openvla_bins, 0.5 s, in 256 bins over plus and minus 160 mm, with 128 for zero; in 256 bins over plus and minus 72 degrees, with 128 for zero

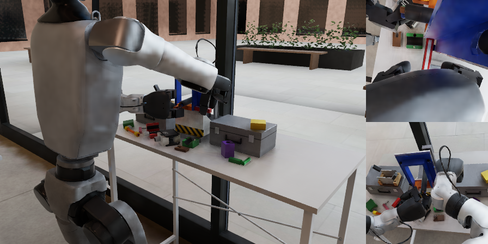R 79 -42 992, -18 87 47, 46 -35 82, 49, tips -27 57 130, -29 115 127, -56 47 56. L -21 -46 1030, 54 -4 84, 80 32 -50, 21, tips 10 64 124, 8 89 129, 44 34 51. Camera 381, 0 -95 -30

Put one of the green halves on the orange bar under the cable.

130 124 125 128 129 128 152 128 127 128 128 129 128 128 128 128 125 127 123 128 128 128 72 128 127 128 128 129 128 128 128 128
